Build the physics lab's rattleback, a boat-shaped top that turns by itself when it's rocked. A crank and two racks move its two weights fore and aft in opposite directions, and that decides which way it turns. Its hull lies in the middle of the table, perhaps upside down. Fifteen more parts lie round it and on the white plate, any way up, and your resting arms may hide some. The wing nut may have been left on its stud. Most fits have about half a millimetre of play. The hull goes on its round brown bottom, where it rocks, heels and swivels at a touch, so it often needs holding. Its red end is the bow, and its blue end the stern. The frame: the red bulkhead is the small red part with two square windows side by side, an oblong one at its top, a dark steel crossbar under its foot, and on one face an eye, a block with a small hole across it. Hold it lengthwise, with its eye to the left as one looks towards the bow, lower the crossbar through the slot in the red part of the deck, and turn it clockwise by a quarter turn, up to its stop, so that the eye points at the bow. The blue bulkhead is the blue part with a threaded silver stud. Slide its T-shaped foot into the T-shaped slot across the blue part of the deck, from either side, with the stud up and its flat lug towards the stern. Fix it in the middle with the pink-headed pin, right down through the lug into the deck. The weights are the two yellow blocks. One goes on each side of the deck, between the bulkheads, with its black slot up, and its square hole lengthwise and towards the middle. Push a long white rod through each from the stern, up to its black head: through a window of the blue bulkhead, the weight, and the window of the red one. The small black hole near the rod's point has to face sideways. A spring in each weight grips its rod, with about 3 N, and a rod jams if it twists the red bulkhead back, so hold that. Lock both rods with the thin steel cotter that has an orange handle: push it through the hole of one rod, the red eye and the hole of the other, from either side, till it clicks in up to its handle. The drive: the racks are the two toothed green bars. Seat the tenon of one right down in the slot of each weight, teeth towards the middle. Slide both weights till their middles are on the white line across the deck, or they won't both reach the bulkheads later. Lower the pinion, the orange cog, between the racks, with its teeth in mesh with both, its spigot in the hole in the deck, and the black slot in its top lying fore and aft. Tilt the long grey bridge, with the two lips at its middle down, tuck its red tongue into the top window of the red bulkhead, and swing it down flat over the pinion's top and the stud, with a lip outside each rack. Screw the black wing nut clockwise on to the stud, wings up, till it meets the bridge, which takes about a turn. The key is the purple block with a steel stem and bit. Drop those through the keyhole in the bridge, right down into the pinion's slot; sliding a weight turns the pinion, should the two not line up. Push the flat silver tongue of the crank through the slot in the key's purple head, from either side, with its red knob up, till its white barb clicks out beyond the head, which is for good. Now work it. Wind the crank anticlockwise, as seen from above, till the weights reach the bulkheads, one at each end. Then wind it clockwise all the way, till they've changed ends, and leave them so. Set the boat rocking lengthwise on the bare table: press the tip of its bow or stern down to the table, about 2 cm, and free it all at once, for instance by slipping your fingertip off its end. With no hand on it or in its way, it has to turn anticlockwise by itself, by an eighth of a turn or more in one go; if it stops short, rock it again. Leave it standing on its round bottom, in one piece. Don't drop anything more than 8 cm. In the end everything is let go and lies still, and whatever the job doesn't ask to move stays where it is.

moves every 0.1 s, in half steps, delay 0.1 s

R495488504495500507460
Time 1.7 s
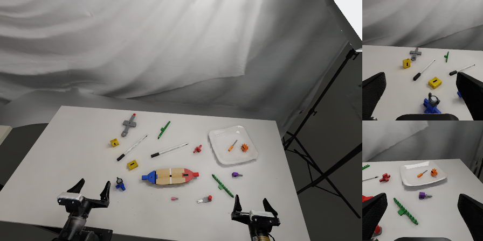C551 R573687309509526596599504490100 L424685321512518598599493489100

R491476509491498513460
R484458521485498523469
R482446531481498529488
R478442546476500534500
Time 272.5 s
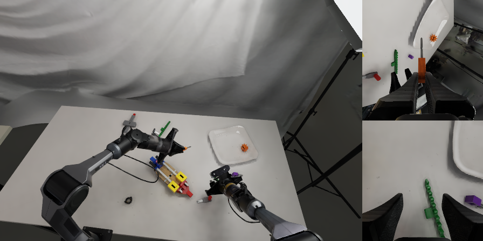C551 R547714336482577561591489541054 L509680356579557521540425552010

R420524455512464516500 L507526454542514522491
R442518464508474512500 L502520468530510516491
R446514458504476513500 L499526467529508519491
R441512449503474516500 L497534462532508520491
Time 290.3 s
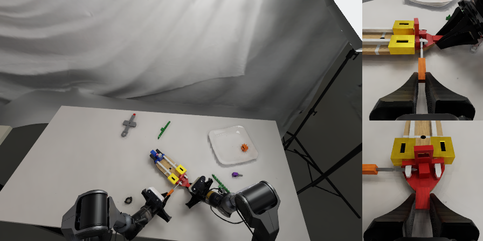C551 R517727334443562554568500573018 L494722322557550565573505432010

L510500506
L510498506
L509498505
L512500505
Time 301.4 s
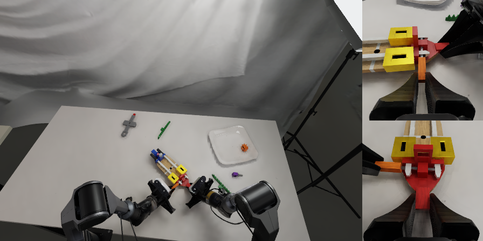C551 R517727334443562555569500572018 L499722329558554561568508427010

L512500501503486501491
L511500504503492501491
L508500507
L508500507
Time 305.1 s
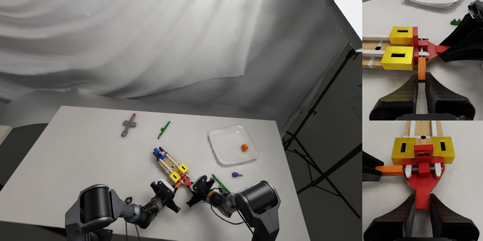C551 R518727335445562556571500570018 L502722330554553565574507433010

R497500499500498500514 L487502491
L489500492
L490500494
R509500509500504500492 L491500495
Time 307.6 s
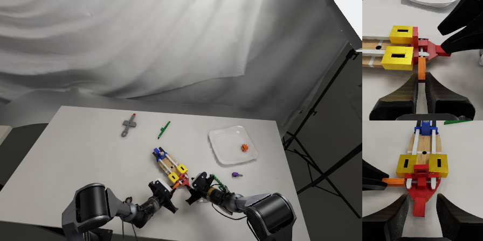C551 R516718336443561556570499572038 L500722329556554563573505432010

R469482522
R473492518500498500500
R478500515
R480504514
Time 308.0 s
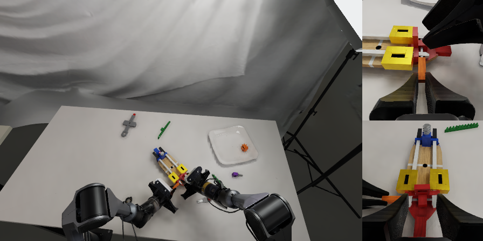C551 R511715340443560556570499572038 L500722329556554563573505432010

R487508509
R488508508
R487508509
R486508512
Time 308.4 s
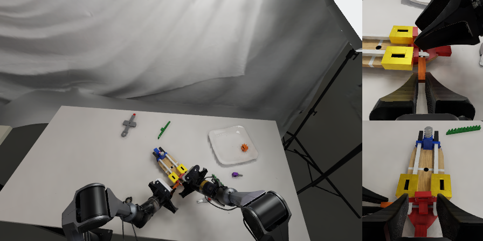C551 R509716341442560555569499573038 L500722329556554563573505432010

R484508512
R489508510
R494506505
R497506504
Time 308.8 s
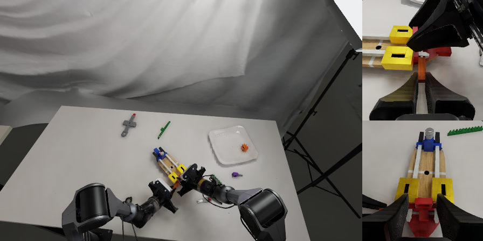C551 R507716343442560555568499573038 L500722329556554563573505432010

R496504502
R496504502
R498504501
R498504501
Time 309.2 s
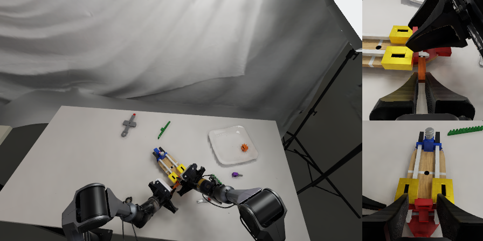C551 R507717343442560555568499573038 L500722329556554563573505432010

hold
hold
hold
hold
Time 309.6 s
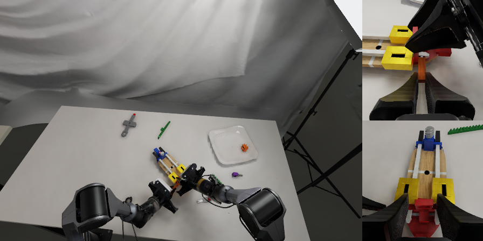C551 R507717343443561555569499573038 L500722329556554563573505432010

R500500500500500500471
R500500500500500500471
R500500500500500500482
R499500498500500500487
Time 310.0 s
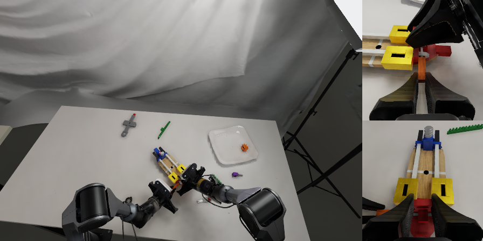C551 R507717343443561555569499572023 L500722329556554563573505431010

R499500498500500500487
R499500498500500500487
hold
hold
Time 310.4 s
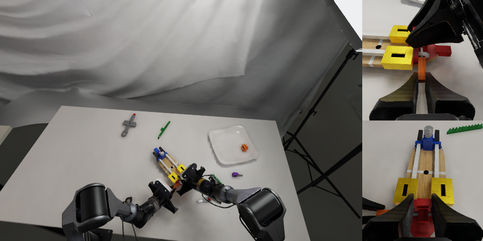C551 R507717343443561555569499572023 L500722329556554563573505431010

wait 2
R499500498500502500490
R500500500500506500490
R500498500500510500490
R502498499501510502490
R502498499501512502490
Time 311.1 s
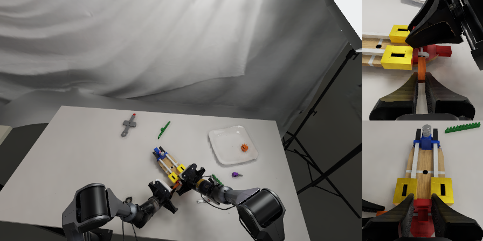C551 R507717343445561557572500570023 L500722329556554563573505431010

R502498499501512502490
R502498499500508500490
hold
hold
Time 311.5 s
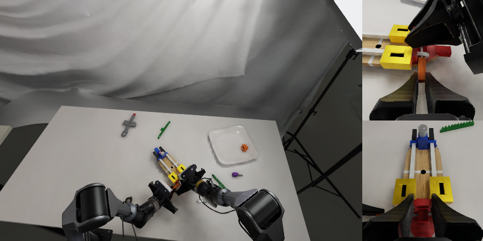C551 R507717343448561560575500566023 L500722329556554563572505431010

hold
hold
L500498504500504500492
L500498509500508500492
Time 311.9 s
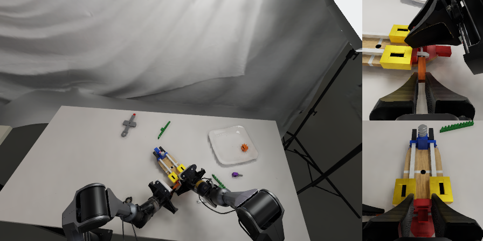C551 R507717343448561560576500565023 L500722329556554563572505431010

L504500509500508500491
L507500510
L509500509
L512500510
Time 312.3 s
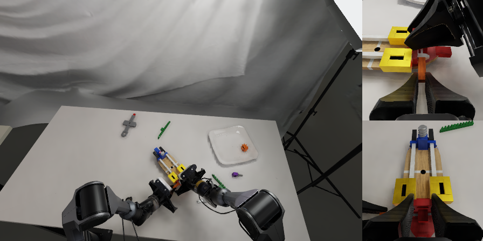C551 R507717343449561560576500565023 L500722330558554561570506429010

L512500512
L513500514
L512500512
L510500511
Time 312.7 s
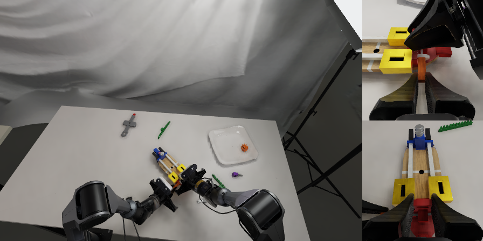C551 R508717344449561560576500565023 L501722331558554561570505428010

L509500509
L509500509
L509500509
L509498509
L509500509
L509500509
L512498512
L514498515
L518498518
L519498520
R496498500 L519498520
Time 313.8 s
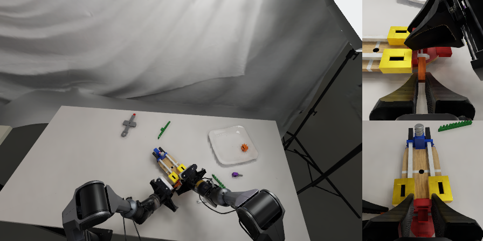C551 R508717344449562560576499565023 L501723331558555560570505428010

R495498498 L518496518
R494498496 L515496517
R492498497 L515496517
R492498497 L515496517
R492498497 L515496517
R492498497 L515496517
R492498497 L515494517
R492498497 L511494513
R492498497 L508492507
R492498497 L504490503
R492498497 L504490503
R492498497 L506490504
R494498496 L504490505
R494498496 L504490505
R492498497 L506490504
R494498496 L506490504
R494498496 L506490504
R492498497 L504490505
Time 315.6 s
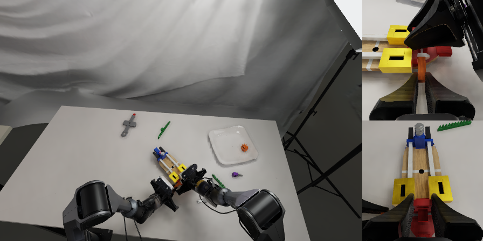C551 R508717344450562561576499565023 L501723331558555560570505428010

R492498497 L504490505
R494498496502500504514 L506490504
R494498496 L506490504
R495498498 L506490504
R502498504501500502491 L504492505
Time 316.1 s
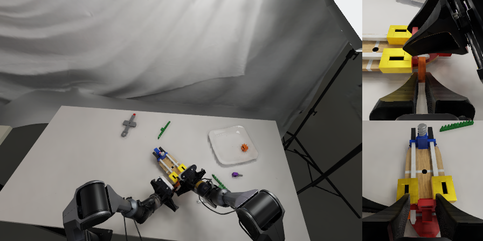C551 R507717343449561560576499565035 L501723331558555560570505428010

R503498505501500502490 L504492505
R502500504500500500494 L505492502
L505492502
L505492502
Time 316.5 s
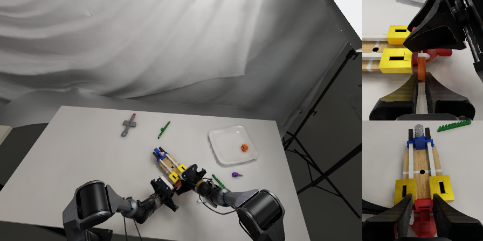C551 R508717344449561561577500564027 L501723331558555560570505428010

L504494503
L504494503
L505494502
L504494503
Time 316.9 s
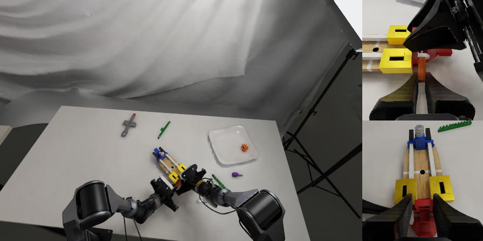C551 R508717344449561561577500564027 L501723331558555560570505428010

L504494503
R498500501502500499516 L504496503
R498500501502500499516 L504496503
R501500502500500500510 L503496501
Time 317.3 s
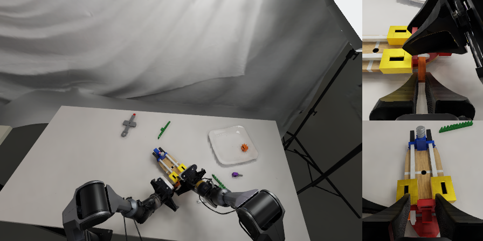C551 R507717343448561560576500565038 L502723331558555560570505429010

R506502504
R507502505
R507502505
R506502504
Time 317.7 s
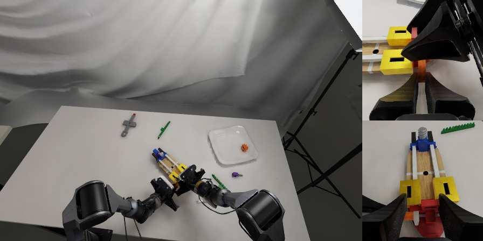C551 R506717343448560560575499566043 L502722332558555560570505429010

R514488493
R524474486
R545466482499506494500
R564470484498510487500
R583490497494514478512
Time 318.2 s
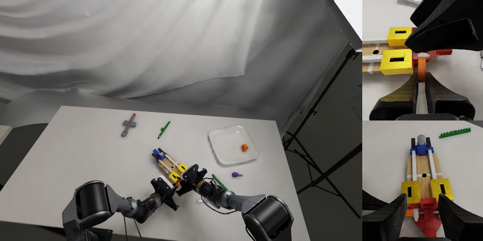C551 R509712342448560561576499566043 L502722332558555561570505429010

R596506509493518472512
R593514512492516470507
R595518511491514469500 L498502501500500500514
R597520511489516470500 L498502501500500500514
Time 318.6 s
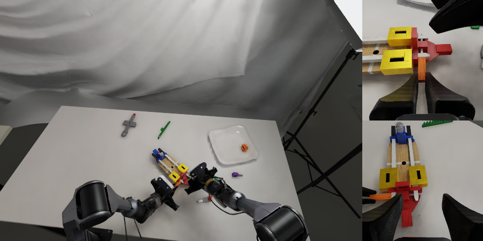C551 R522711343461567563579490560054 L502722332558555561570505429011

R592516511489516472500 L497502499500500500511
R591514504488516475500 L491498491
R593512499484514477500 L487490486
R589510494482512478500 L483488484495500504500
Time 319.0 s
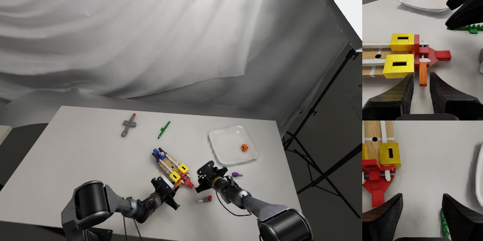C551 R536715344476576561581481555055 L503719332559552562570505429023

R588510484478512477500 L474490475495500509500
R589510477474510479500 L466490472494500510500
R584510472475508481500 L466490472494500510500
R581508460471504485500 L474500479493500508500
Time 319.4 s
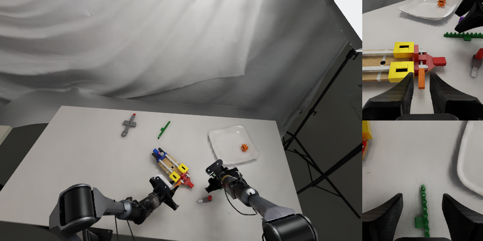C551 R550717342489584553582478553055 L501713330560550562570505429023

R575506452469504491500 L481514485493500508500
R563502451469502495500 L485522487493500508500
R547498450471498501500 L485524487494500510500
R533494453473496504500 L486524489494500510500
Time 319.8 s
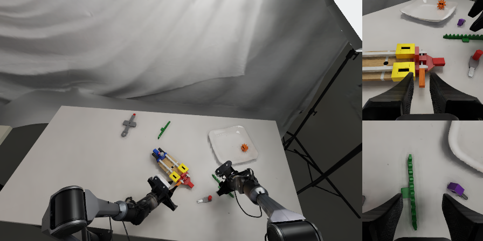C551 R562718336495592539582481554055 L500711329560550562570505429023

R524492455477494507500 L486524489493500508500
R519492462479496508500 L489518492495500507500
R514492469484496508500 L493512495
R506498475488496508500 L496506497
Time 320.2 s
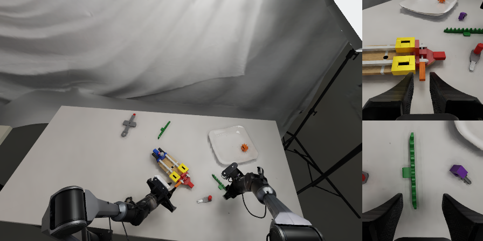C551 R567717330492596528581489558055 L499713328558554561570505429023

R500504478489496510500
R497508479492496511500
R496510478490498512500
R495514476487496511500
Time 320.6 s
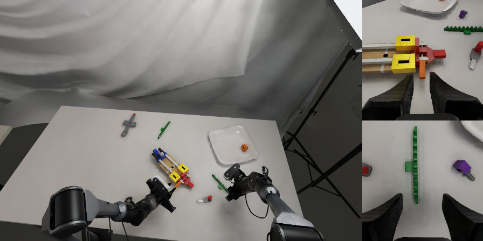C551 R568717328489596525579493561055 L498714328558554561570505429023

R495514476487498511500
R494512478490498507500
R495508485492500506500
R495508485494500505500
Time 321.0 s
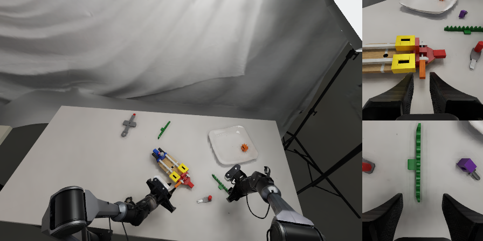C551 R568718327486596522578497562055 L498714328558554561570506429023

R495506485494502505500
R496506487494502505500
R496506487495502503500
R497504490
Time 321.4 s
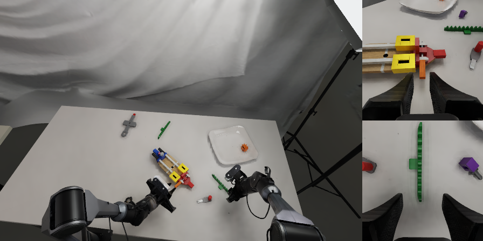C551 R567718326485597521579499562055 L498714328558554561570506429023

R499502494
hold
hold
hold
